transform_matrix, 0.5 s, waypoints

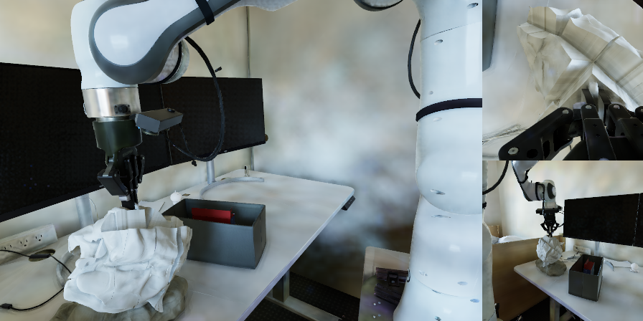R 543 192 265, 1 -2 -100, -40 92 -2, 10. Camera 133 511 458, 44 -86 -24, -89 -45 -4
matrix: -0.916 -0.400 0.006 0.543 -0.400 0.916 -0.022 0.192 0.004 -0.022 -1.000 0.265; gripper: 0.010

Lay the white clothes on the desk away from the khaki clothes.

matrix: -0.907 -0.420 -0.005 0.543 -0.420 0.907 -0.002 0.139 0.005 0.000 -1.000 0.378; gripper: 0.000
